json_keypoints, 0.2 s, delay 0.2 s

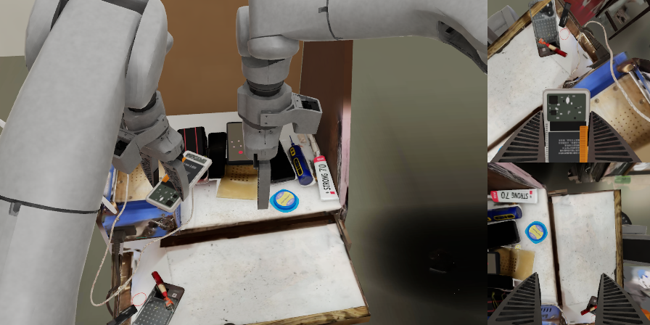R 495 1 251, 0 3 -100, -100 0 0, 94. L 544 194 199, 3 -6 -100, 56 83 -3, 69. Camera -64 49 906, 69 -2 -73, -5 -100 -2
{"right": {"points": [494.9, -2.6, 371.1, 552.0, 1.3, 251.2, 437.9, 0.8, 251.1]}, "left": {"points": [540.6, 200.6, 318.7, 568.8, 230.8, 197.5, 518.9, 156.7, 200.4]}}

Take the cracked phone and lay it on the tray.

{"right": {"points": [494.6, -2.8, 371.0, 552.4, 1.1, 251.1, 437.0, 0.5, 250.9]}, "left": {"points": [526.5, 192.2, 322.9, 563.6, 205.3, 202.1, 498.4, 153.8, 205.1]}}
